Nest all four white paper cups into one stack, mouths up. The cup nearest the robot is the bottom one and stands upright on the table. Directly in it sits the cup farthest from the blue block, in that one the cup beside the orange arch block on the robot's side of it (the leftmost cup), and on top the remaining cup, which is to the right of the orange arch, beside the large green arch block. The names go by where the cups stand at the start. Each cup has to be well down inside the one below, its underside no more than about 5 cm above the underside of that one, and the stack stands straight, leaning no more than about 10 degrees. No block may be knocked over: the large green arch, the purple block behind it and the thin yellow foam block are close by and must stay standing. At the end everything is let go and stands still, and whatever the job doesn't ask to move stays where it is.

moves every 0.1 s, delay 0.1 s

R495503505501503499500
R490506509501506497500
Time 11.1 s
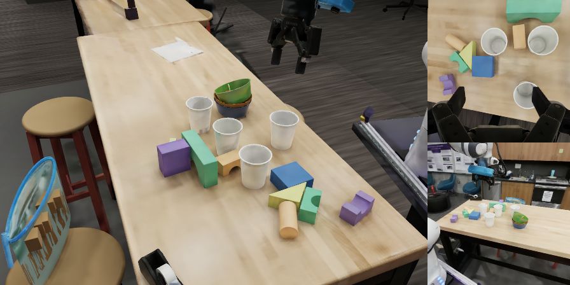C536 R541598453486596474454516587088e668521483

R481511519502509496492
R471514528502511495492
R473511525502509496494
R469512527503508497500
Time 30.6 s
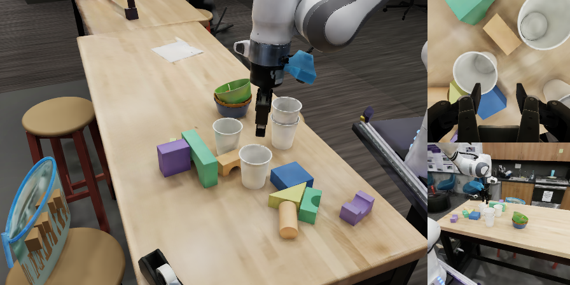C536 R528632442497599490517510598051e639523472

R493512490498502499500
R493511491498502499500
R494510491498502498500
R495508492498502498500
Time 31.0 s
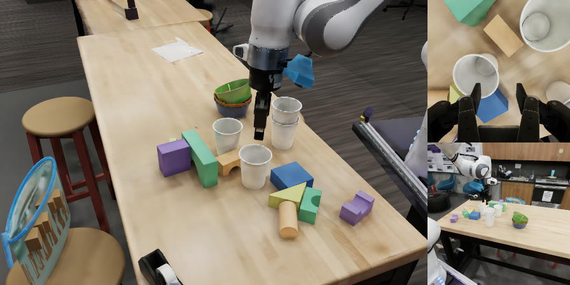C536 R527634442496599490518510598051e638523472

R495506492
R494504492
R494504492
R494504492
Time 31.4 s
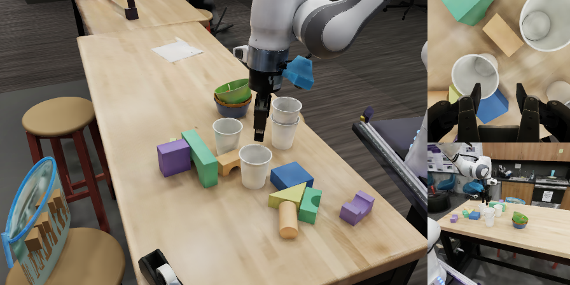C536 R527634442497599490519510598051e637523472

R494504493
R496503496
R497502499
hold
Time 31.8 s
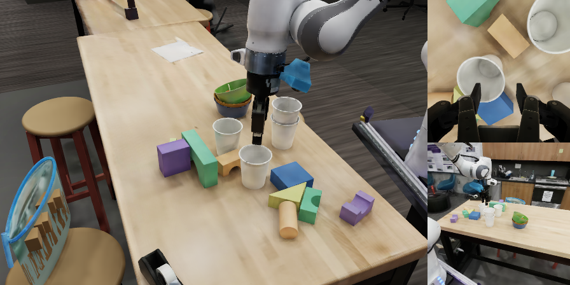C536 R526635439498599489520512597051e635524471

R500499502
R501498501
R502498501
R503499500
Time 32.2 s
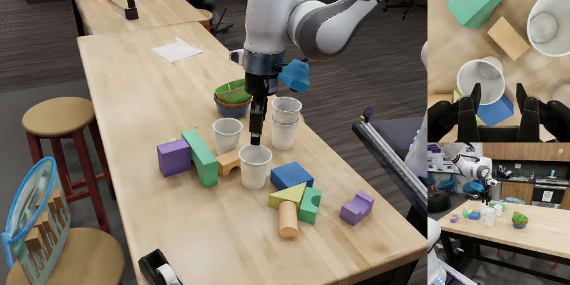C536 R525636440498599489520512597051e634524471

R503499500
R503499500
R503499501
R503499501
R503499501
R503499501
R502499501
R502499501
R502499501
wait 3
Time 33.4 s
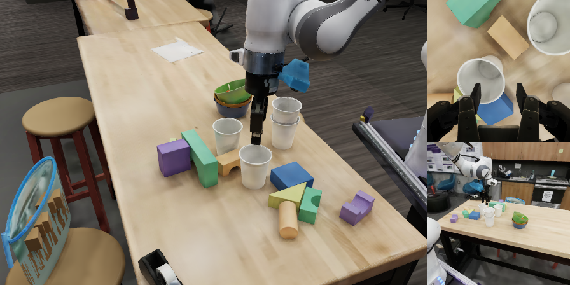C536 R525635440498599489520512597051e635524471

hold
hold
hold
hold
R499509501
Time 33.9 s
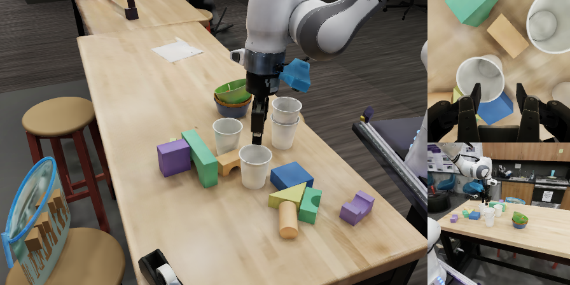C536 R526635440498599489520512597051e635524471

R499519501
R499526501
R496531501
R494528500
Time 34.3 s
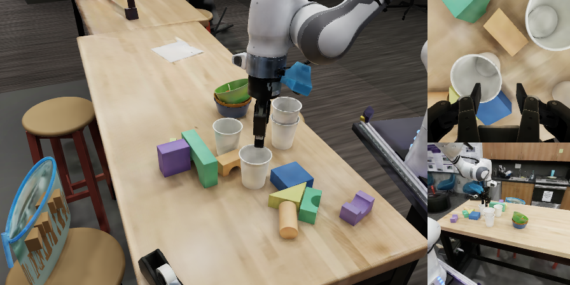C536 R527638440499599489520511597051e635524471

R492523499
R491515499
R491510498
R491507498499500502489
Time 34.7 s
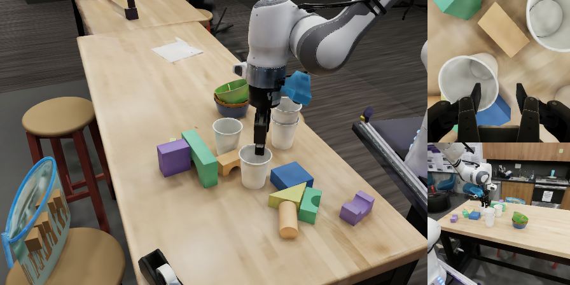C536 R528644441499599489520511597051e633525470

R491506498499500502489
R491506499500500502485
R492506499500500502493
R493506499500500501488
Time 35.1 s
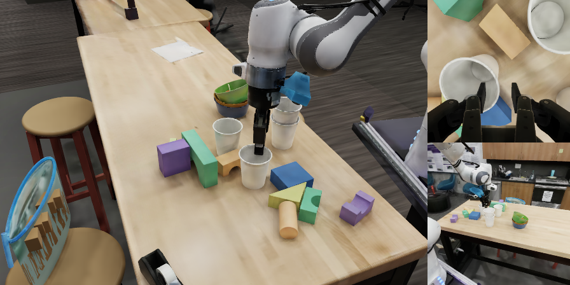C536 R527644440498599488520512597035e632525470

R495505499500500501493
R496503499500500500488
R497501499500500500493
R498499499500500500477
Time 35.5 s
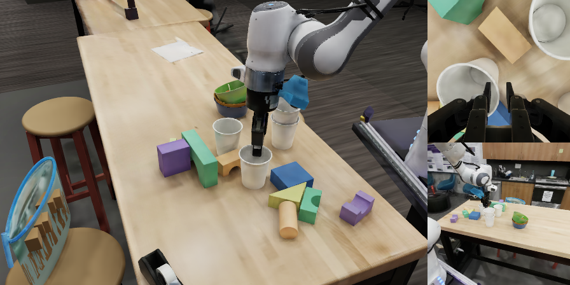C536 R526646440498599489519512597021e631525469

R498497499500500500482
R498498499500500500486
R500499499500500500493
R501499500500500499493
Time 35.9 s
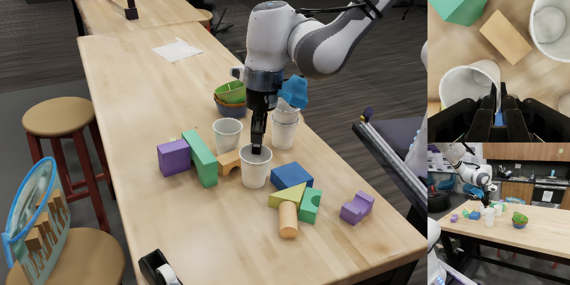C536 R526646440497599488519512597007e631526469

R501500500500500499493
R503492500
R506485501
R506469501
R507455502
R508436502
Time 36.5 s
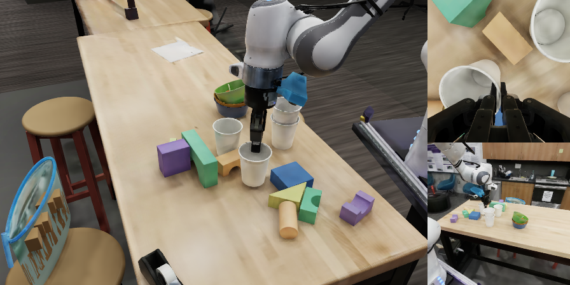C536 R525643440498599488519512597007e632525470

R508423504
R509416506
R509415509
R516427526503502500493
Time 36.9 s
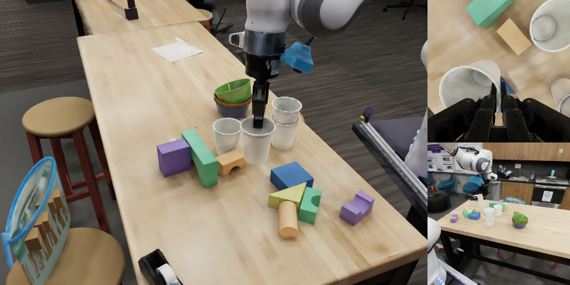C536 R525622438498599485518515597007e639523472

R523440542504502500493
R528464553504502500493
R531482556504502500493
R533496554503501500493
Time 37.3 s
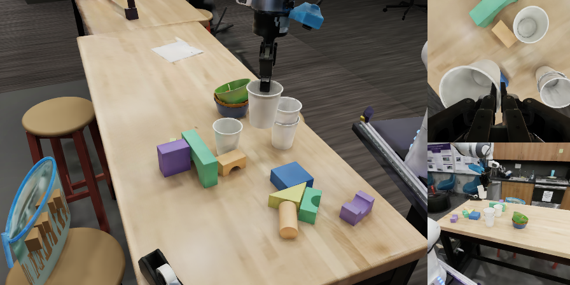C536 R529604447497599485519515597007e648521476

R529503541503500499493
R531504540503500499493
R532503542504500500493
R534502547504499500493
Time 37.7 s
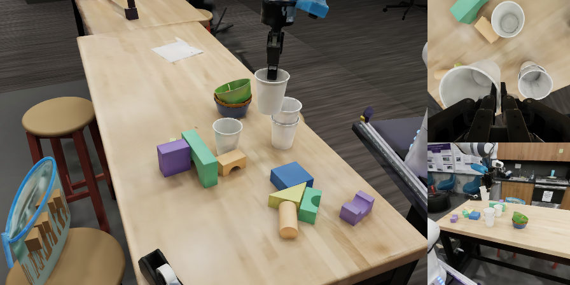C536 R534603458498599486520515597007e655520479

R530501539503499500493
R530502538
R529504536
R528506535
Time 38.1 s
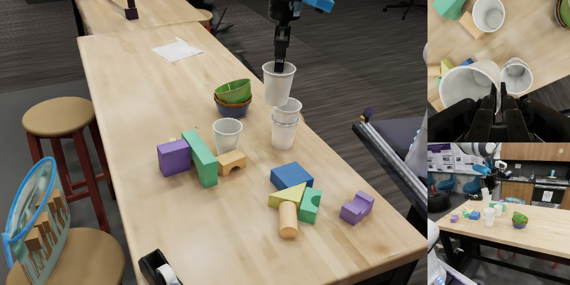C536 R540603469498599486520514597007e661520481

R525505530
R522508524
R519510519
R517512516
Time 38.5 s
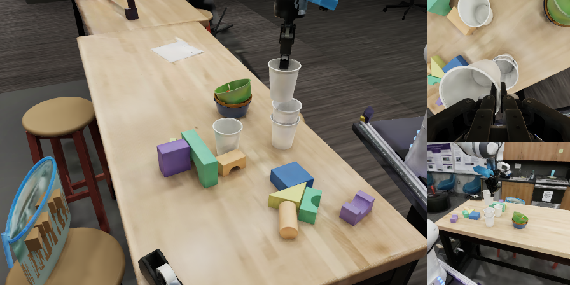C536 R544605476498599486520514597007e664521483

R514511515503500501493
R512510515503500502493
R510508514503500502493
R509508512503500502493
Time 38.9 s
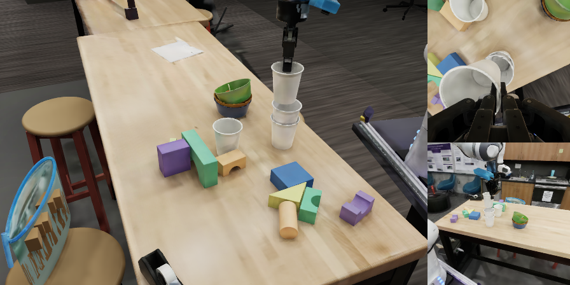C536 R546608478499599486520514597007e665521483

R508509510503500502493
R507509509503500502493
R507507509503500502493
R506505509503500502493
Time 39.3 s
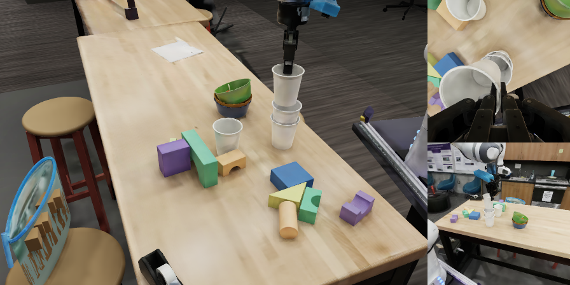C536 R547610478499599486520514597007e666521483

R506503509503500502493
R506502509503500502493
R506502509503500502493
R506502509503500502493
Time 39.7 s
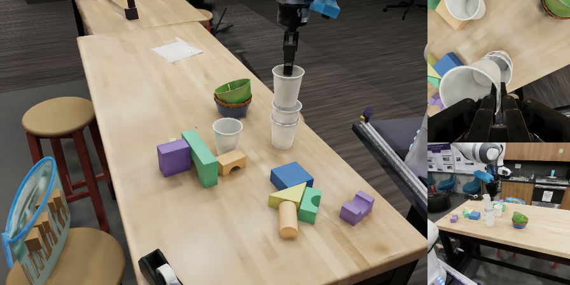C536 R547611479499599486520514597007e666521483

R506501507
R504500504
R503500502
hold
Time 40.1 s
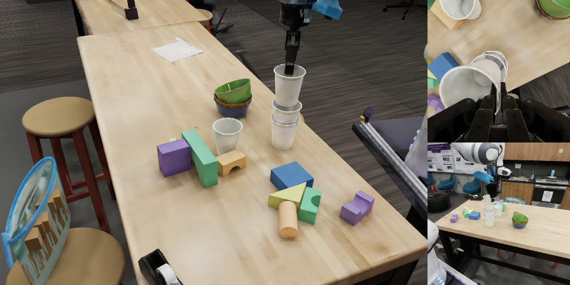C536 R548611481498599488519512597007e668521484

hold
hold
hold
hold
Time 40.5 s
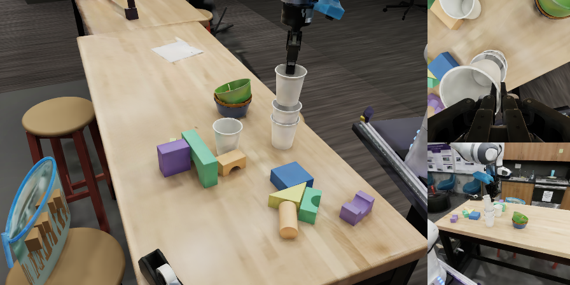C536 R549611481497599488519512597007e669521484

hold
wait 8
R498499500
R498499500
R498498500
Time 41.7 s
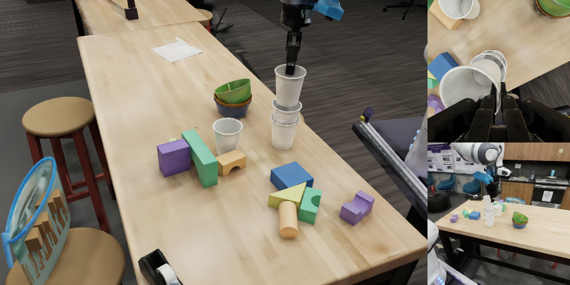C536 R549611481498599488520512597007e668521484

hold
hold
hold
R500501499
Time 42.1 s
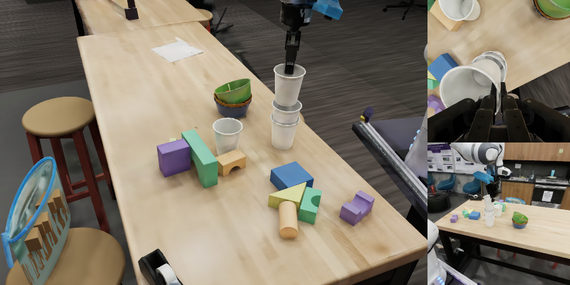C536 R548611481497599488520512597007e668521484

R499502499
R500505498500499499493
R500507498500499498493
R500509498
R500510499500499497493
R500509499
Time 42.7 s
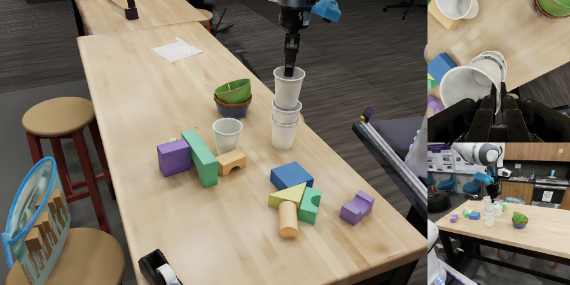C536 R548613481499599489520511597007e666521484

R500509499
R500508499499500500493
R500507499
R501508499499500502493
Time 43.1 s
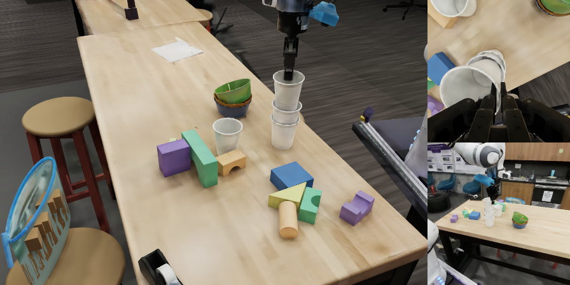C536 R548615481501599489520510597007e664521483

R502510498
R503511498
R504512498499499503493
R504512499499499503493
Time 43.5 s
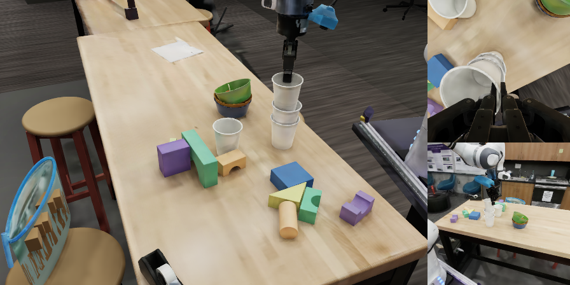C536 R548617481500599490520510597007e664521483

R505511499499499503493
R505511499
R505511499
R505510499
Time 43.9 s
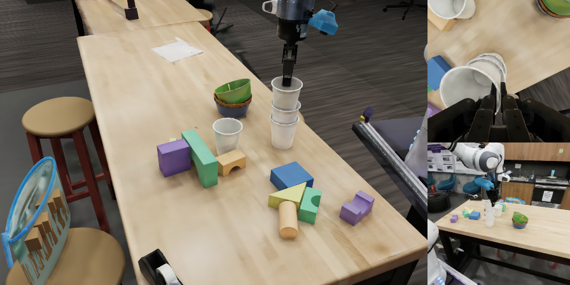C536 R548620481499599490520510597007e664521483

R505511500
R504512500
R504511500
R503512500
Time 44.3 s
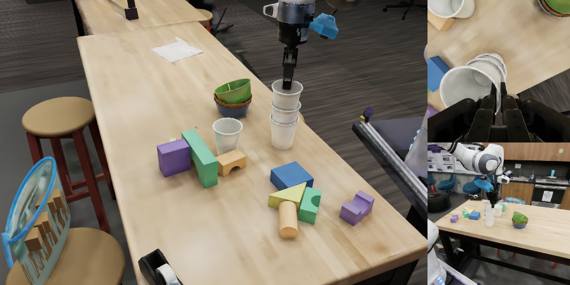C536 R548622480498599490521510597007e664521483

R503512500
R504513500
R504515500
R504515500
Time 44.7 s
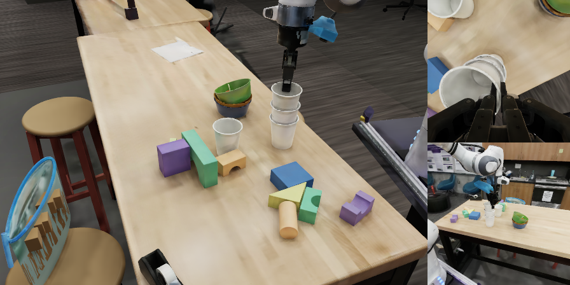C536 R548624480498599490521510597007e663521483

R504514500
R500500500500500500493
hold
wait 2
R500500500500500500540
